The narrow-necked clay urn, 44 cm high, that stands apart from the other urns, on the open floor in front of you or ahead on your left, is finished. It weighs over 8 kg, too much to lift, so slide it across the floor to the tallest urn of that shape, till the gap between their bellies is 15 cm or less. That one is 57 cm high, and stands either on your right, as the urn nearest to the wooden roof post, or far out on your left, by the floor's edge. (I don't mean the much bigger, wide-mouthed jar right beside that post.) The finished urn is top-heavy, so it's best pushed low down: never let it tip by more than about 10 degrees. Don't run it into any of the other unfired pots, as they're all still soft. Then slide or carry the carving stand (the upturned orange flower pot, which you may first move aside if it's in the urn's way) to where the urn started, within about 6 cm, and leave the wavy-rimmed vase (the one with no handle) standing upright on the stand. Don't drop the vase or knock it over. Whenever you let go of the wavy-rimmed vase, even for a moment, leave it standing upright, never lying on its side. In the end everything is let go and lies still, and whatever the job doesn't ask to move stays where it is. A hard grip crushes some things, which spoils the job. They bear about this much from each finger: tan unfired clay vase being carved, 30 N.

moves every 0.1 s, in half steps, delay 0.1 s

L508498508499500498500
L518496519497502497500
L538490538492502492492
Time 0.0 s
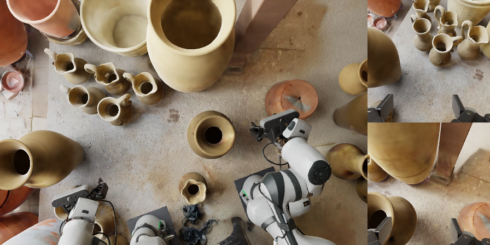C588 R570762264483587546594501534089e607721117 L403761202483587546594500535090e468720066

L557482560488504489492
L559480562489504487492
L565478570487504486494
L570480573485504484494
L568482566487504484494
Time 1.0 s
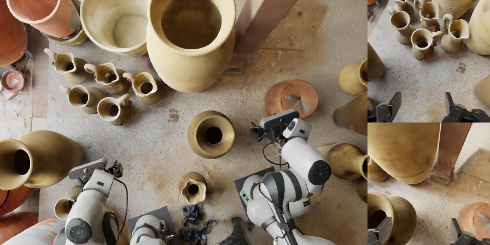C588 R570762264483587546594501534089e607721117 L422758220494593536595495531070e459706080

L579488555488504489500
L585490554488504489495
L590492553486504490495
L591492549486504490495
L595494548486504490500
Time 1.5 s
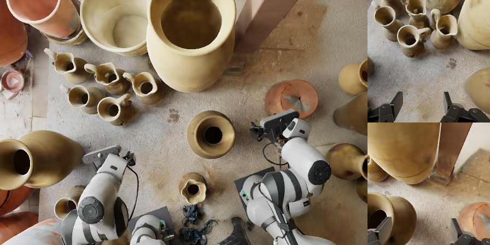C588 R570762264483587546594501534089e607721117 L436758229498595530595493529065e456700090

L599494547486504490500
L598496545486504490500
L601498542486504490500
L603500540486504490500
L606502539486504490500
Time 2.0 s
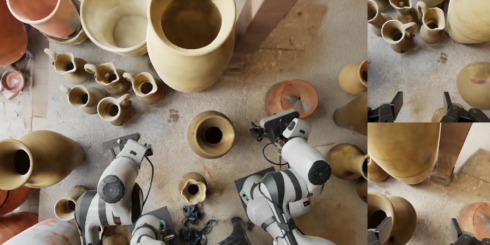C588 R570762264483587546594501534089e607721117 L452759236501597523596493527065e455696100

L580498528490504491500
L581500524489504493500
L585502521489502493500
L600502521487502493500
L586500517489502493500
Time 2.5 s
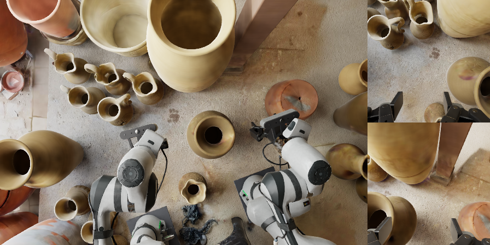C588 R570762264483587546594501534089e607721117 L465761240503598518597493525065e454694109

L589504516489502493500
L591506514487502495500
L600508513487504495500
L586504511489504495500
L586506509489504495500
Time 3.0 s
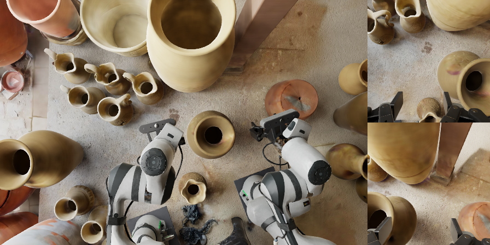C588 R570762264483587546594501534089e607721117 L481763242504599512597493523065e455693116

L587510505486502497500
L596512503486502497500
L581508504488502497500
L579518505490502500500
L577528505490502500500
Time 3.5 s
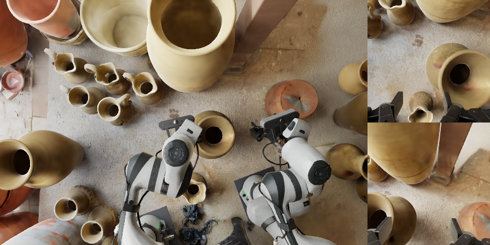C588 R570762264483587546594501534089e607721117 L496766243506600507597493522065e455693124

L567528504489502501500
L554546505491502502500
L539554508495502503500
L526550511
L516550512
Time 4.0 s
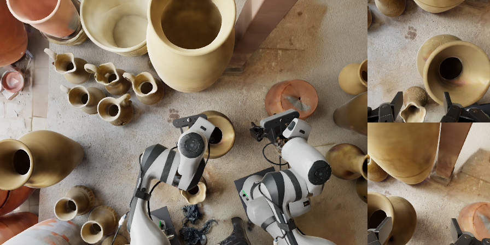C588 R570762264483587546594501534089e607721117 L506774242507600500598494521065e455694131

L506546508
L500542506
L499538504
L499532504
L501526504
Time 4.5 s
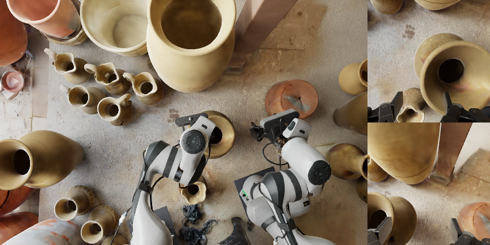C588 R570762264483587546594501534089e607721117 L508782243507600500598493521065e455694134

L501522504
L503522505
L503522505
L503520505
L501514504
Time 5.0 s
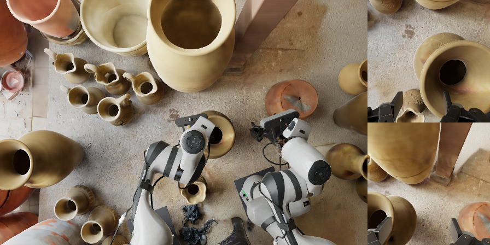C588 R570762264483587546594501534089e607721117 L507786242507600500598493521065e455694135

L501508504
L501504504
L501504504
L501502504
L503502505
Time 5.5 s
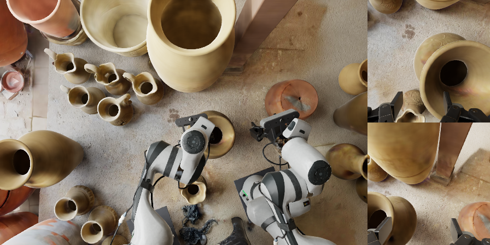C588 R570762264483587546594501534089e607721117 L507787243506600500598494521065e455694135

L501502502
hold
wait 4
L500506500
L502514499
L505534497
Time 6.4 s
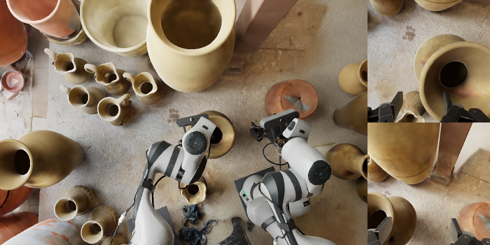C588 R570762264483587546594501534089e607721117 L508788243505600501598495521065e455694135

L508550494
L508560494
L506560493
L503550495
L503540497
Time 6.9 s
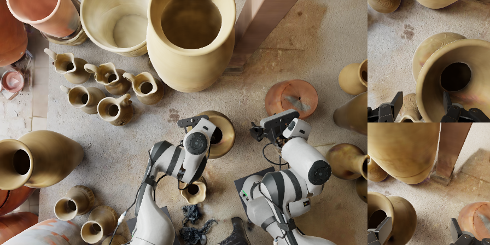C588 R570762264483587546594501534089e607721117 L509797242505600501598495521065e455695138

L500530498
L500522498
L500520498
L500518498
L500518498
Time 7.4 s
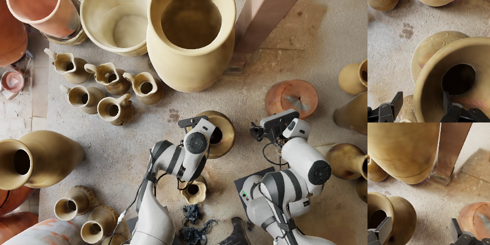C588 R570762264483587546594501534089e607721117 L509802242505600501598495521065e455695140

L500518498
L500514498
L500508498500500500460
L500502498500500500460
L500500498500500500460
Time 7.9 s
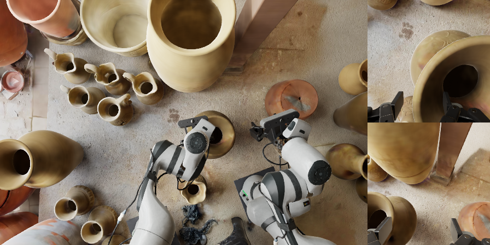C588 R570762264483587546594501534089e607721117 L509805242505600501598495521055e455695141

L500500498500500500460
L499500498500500502470
L495500497498498501473
L495500497498498501473
L495500497498498501473
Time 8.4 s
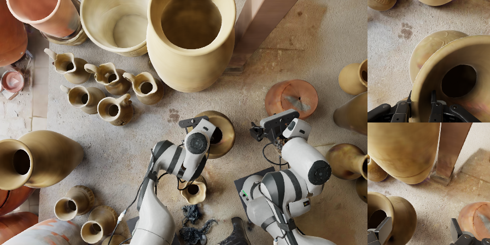C588 R570762264483587546594501534089e607721117 L510805242506600502598494520028e456695141

L495500497
L495500497
L495500497
L495500497
L495500497
L495500497
L495500497
L495500497
L495500497
L495500497
L495500497
L495500497
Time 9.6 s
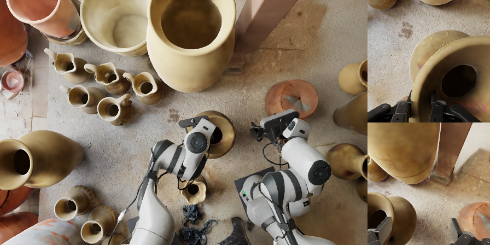C588 R570762264483587546594501534089e607721117 L510805242505600501598494521028e455695141

L485500484502500500490
L477502469502500499490
L460504447507500496490
L443506422510500494490
L437508414510500494490
L431510404507502498490
L430512402504504499490
L439516415502508500490
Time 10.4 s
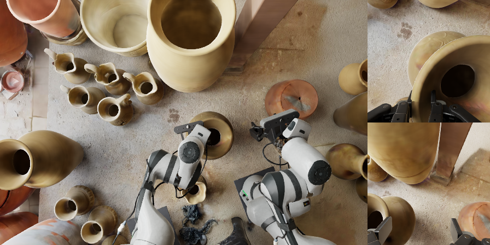C588 R570762264483587546594501534089e607721117 L507805238510599507596489525027e456694133

L448518427500508502490
L462522431497498503490
L470524431497486503490
L476528424495470503490
L480530417495458503490
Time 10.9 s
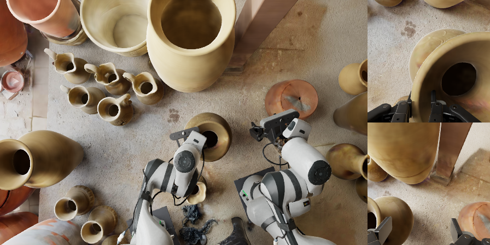C588 R570762264483587546594501534089e607721117 L504805234510599509595488530027e456693125

L487532410495452503490
L492532407496452501490
L499534405496452501490
L505538404496454501490e519508424
L513542398493450502490e523510423
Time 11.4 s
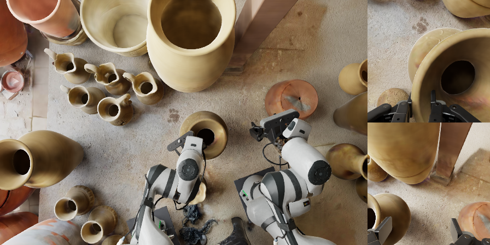C588 R570762264483587546594501534089e607721117 L505805230507599512580487559026e457693120

L520546396493452502490
L525548399493454502490
L530542404492454500490
L534546412490454498490
L540546415488452497490
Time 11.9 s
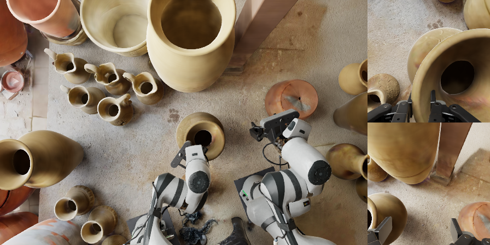C588 R570762264483587546594501534089e607721117 L508805224501599516554486583026e460695113

L547544419489452495490
L554542423489452495490
L562536425487454495490
L579540423485444492490e528508495
L606542415487436493490e533508502
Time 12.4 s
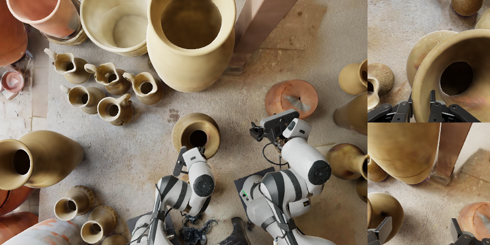C588 R570762264483587546594501534089e607721117 L507805223496598517527485595025e463695110

L614544415487442493490
L607548426486450490490e525504523
L614550423486458488490e524502527
L614550421484478490477
L623548421485488484476e514500520
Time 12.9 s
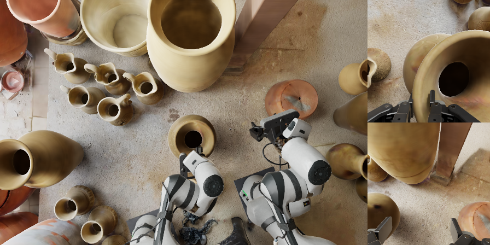C588 R570762264483587546594501534089e607721117 L507805223488598517494482598023e466696111

L629552413483496484477e514502518
L608552424483506484490
L602552439484496482490
L604548446483482479490
L612546449483470477490
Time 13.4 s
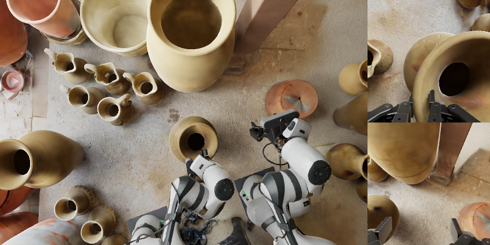C588 R570762264483587546594501534089e607721117 L514804220484597517483480597023e469697110

L608542448483478477490
L625546445482480473490e498494557
L647546440483488471490e499494553
L643542441483504471490
L635536445483514469490e490492541
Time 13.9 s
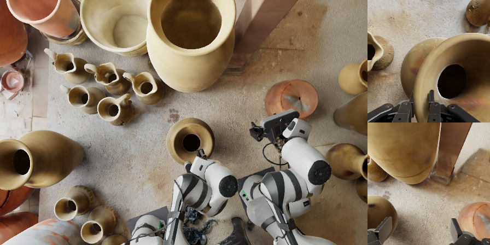C588 R570762264483587546594501534089e607721117 L511804221478596515466478591022e471697112

L642540443482516467490e490492541
L637538446483516467490
L619536453483516467490
L605534458482516467490
L577534472482516465490
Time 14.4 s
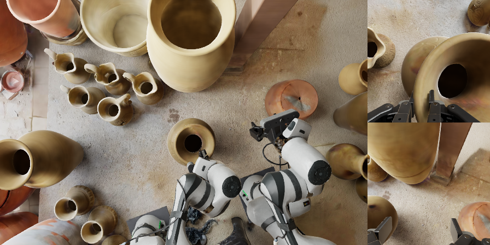C588 R570762264483587546594501534089e607721117 L513804220478597514465478591022e472697112

L558532483481516462490
L555530487482518465490
L548530491483518467490
L546530497487520470490
L536534503487522468490e476490537
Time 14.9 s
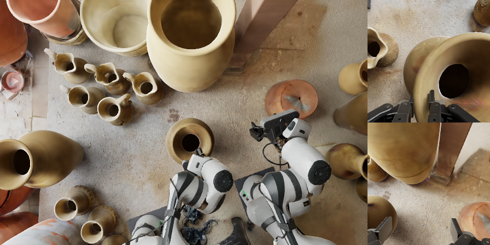C588 R570762264483587546594501534089e607721117 L511804221482598510462484591023e471697113

L529536509487522468490e475488541
L522534512490520473490
L517532516494518476490
L510528519495518478490
L505524522495518478490
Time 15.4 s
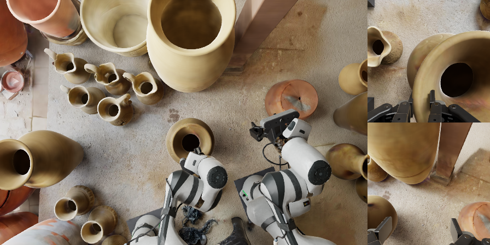C588 R570762264483587546594501534089e607721117 L511804220488599506462490592024e469697114

L500522525497518481490
L495518528497518481490
L495516528498516483490
L495516528500516484490
L495514528500516485490
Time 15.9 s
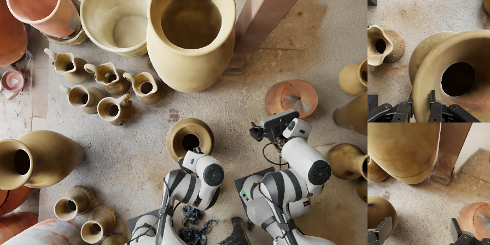C588 R570762264483587546594501534089e607721117 L511804220492600504463493592025e469696115

L496514526501516486490
L496512526501516486490
L500500500500500500490
hold
hold
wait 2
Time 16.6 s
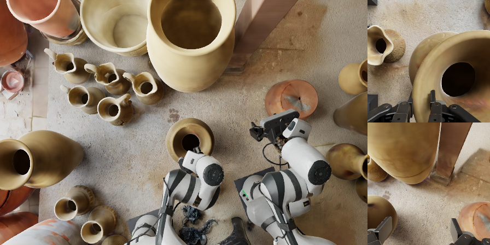C588 R570762264483587546594501534089e607721117 L511804220492600504462493592025e468696115

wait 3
L485498511499502496490
L470498519498502491490
L448496536496502484490
L423496553495502478490
L418498556495502478490
L422502555497502479490
L432508549498502483490
L447512538501504488490
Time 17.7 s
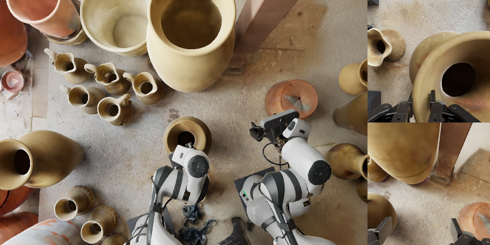C588 R570762264483587546594501534089e607721117 L504802224499600500461500592025e466695117

L457514531502506490490
L453514523504520493490
L447514516504534493490
L437514511504546493490
L435512506504554493490
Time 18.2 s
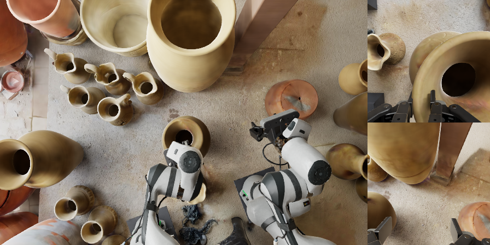C588 R570762264483587546594501534089e607721117 L500801226501600498468502595025e465695118

L433510504506558493490
L434510502508560494490
L434514502508562494490
L435514502508562494490
L436512507509562496490
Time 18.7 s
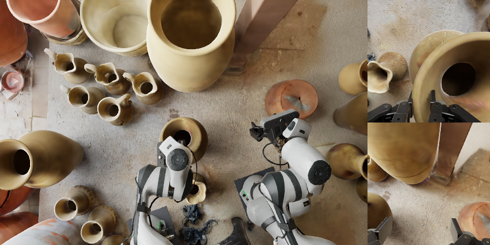C588 R570762264483587546594501534089e607721117 L492801224503600495502505600026e463695117

L439514512509562496490
L440518516509562496490
L443520521509562496490
L446520526509562496490
L449522531509562496490
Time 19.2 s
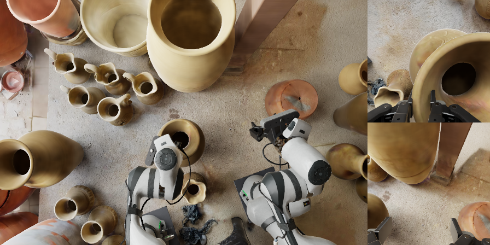C588 R570762264483587546594501534089e607721117 L483801224503600494536505593026e462694115

L452522535509564496490
L457518541509564496490
L462520546507564496490
L469518552507564496490e474494545
L470516573512578493490e470492554
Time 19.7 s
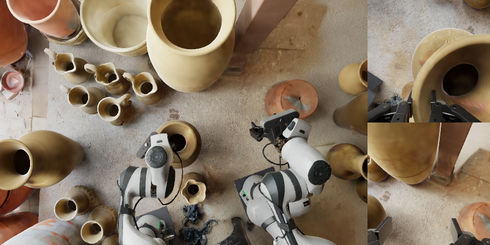C588 R570762264483587546594501534089e607721117 L474801223500600492562506578027e460694116

L473516582511576490490
L485516585511570490490
L497510588511566490490
L508510591511566488490
L516512593511566488490
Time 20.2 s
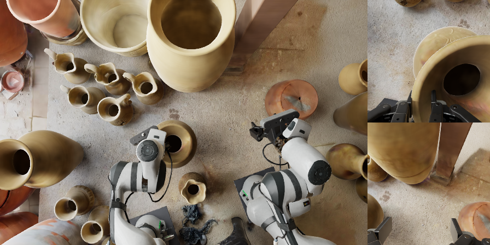C588 R570762264483587546594501534089e607721117 L463802227497600491588507548028e457693121

L523508588511560488490
L530508586511556488490
L541510576511542488490
L548510565511530488490
L542516546514520487490
